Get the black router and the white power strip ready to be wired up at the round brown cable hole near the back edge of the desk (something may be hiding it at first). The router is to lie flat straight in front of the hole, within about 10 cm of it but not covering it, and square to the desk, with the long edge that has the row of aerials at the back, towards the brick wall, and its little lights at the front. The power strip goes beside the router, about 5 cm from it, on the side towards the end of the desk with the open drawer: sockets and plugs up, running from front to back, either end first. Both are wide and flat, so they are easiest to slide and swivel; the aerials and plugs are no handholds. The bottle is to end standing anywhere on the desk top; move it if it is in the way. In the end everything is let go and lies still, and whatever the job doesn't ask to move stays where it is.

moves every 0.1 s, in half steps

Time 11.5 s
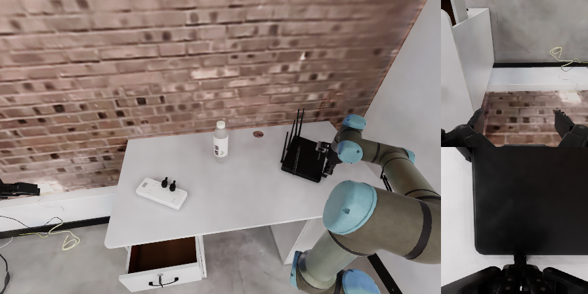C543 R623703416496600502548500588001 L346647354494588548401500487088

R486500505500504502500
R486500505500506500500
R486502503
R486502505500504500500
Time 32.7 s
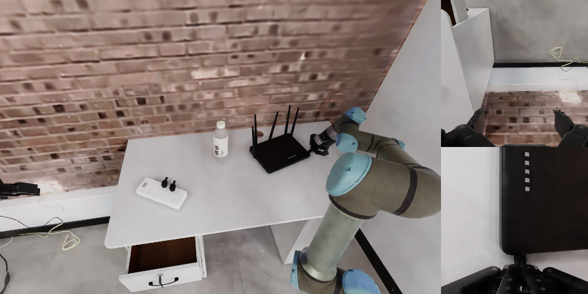C543 R618703456472592528462463585001 L346647354494588548401500487088

R494498496
R494498496
R494498494502502502500
R496498496
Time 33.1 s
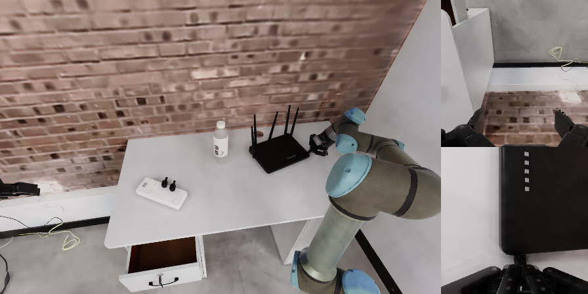C543 R617703455472592528463463585001 L346647354494588548401500487088

R496498496
R496496496
R494496494500502500500
R494498494
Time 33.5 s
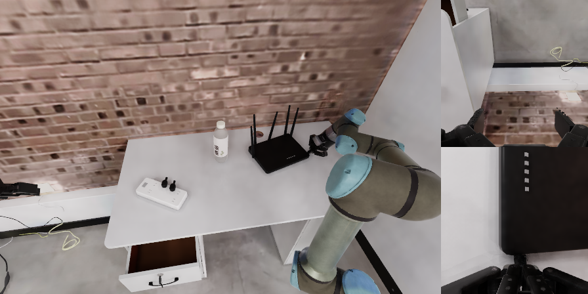C543 R616703455472592529464462585001 L346647354494588548401500487088

R496498496
hold
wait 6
R502500494
R505500490500496500500
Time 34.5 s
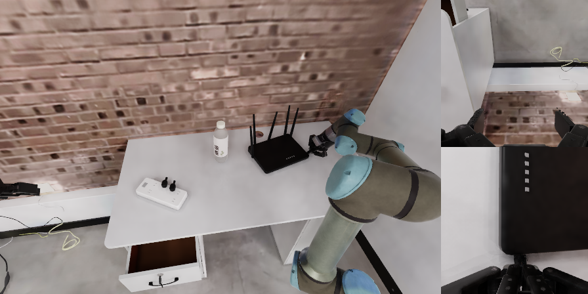C543 R616703454472592529464462585001 L346647354494588548401500487088

R501500488
R497500490500500500500
R492500493500504500500
R492500493500506500500
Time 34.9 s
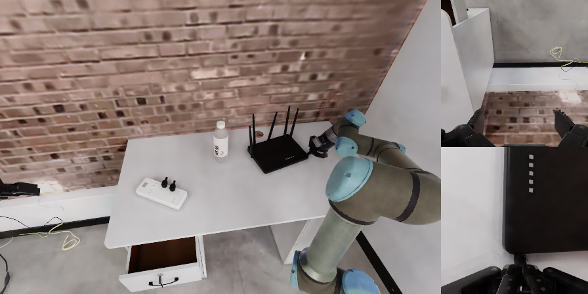C543 R615703452472592529464462585001 L346647354494588548401500487088

R492500493
R492500493500504500500
R492500493500504498500
R490502493
